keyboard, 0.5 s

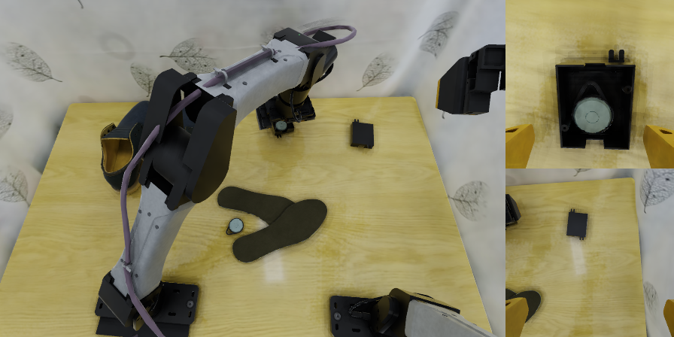R 291 257 208, 4 88 47, 100 0 -8, 94. L 54 526 368, -8 98 20, 97 4 22, 74. Camera 562, -4 91 41, 100 4 0

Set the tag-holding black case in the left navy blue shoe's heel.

L> d3 f2 s36 i25 j7
